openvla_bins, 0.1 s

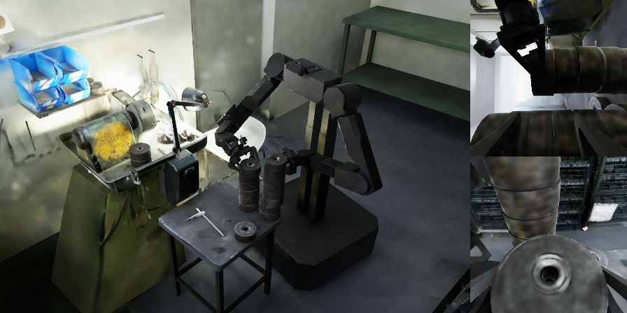R 70 45 1880, 61 69 -40, -76 37 -53, 97. L 190 39 1914, -95 19 -24, 2 82 57, 59. Camera 1332, 0 -83 -56

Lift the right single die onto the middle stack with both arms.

128 128 128 128 128 128 192 128 128 128 128 128 128 152
